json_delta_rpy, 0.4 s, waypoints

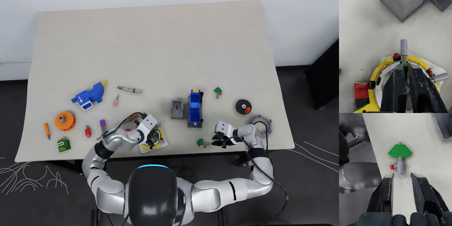R 224 -217 46, 1 67 -74, 93 -28 -24, 20. L 271 30 71, 45 -46 -77, -71 -70 0, 5. Camera -10 -36 1051, 34 0 -94, -1 -100 -1

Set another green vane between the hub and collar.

{"right": {"position": {"x": -3.0, "y": -5.0, "z": -3.7}, "rotation": {"roll": -0.9, "pitch": 0.8, "yaw": -0.6}, "grip": 0.25}, "left": {"position": {"x": 0.5, "y": -0.7, "z": -2.3}, "rotation": {"roll": -0.1, "pitch": -0.1, "yaw": 0.0}, "grip": 0.00}}
